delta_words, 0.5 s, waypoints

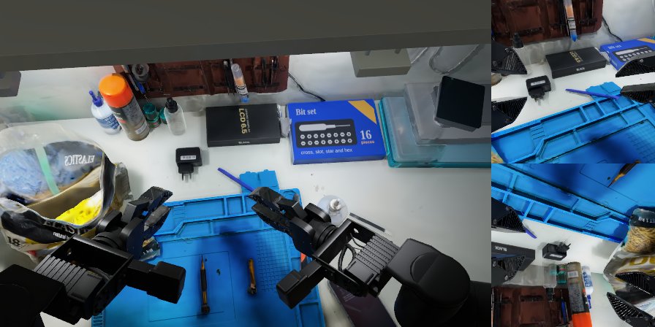R 23 729 254, -67 47 58, -22 -87 44, 29. L -149 685 233, 31 66 69, -18 75 -63, 30. Camera 833, 0 91 41, 100 0 0

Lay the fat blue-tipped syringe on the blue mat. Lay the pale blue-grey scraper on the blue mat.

R left 9 up 35 away 92 tipnear 16 cw 24 tipleft 31 open 1 L left 33 up 56 away 90 tipaway 3 ccw 28 tipright 31 close 1
